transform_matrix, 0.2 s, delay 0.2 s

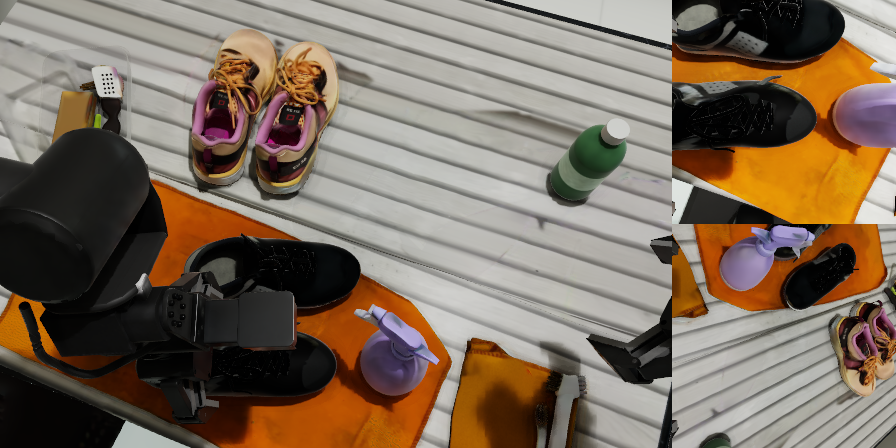R 374 -187 265, 19 54 -82, 94 -34 0, 106. L 209 172 154, 6 -16 -99, -94 -35 0, 107. Camera 163 16 826, 32 11 -94, 33 -94 0
right matrix: 0.278 0.942 0.189 0.374 0.772 -0.336 0.540 -0.187 0.572 -0.004 -0.820 0.265; gripper: 0.106
left matrix: 0.348 -0.936 0.058 0.209 -0.923 -0.352 -0.157 0.172 0.168 0.001 -0.986 0.154; gripper: 0.107

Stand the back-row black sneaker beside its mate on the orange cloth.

done
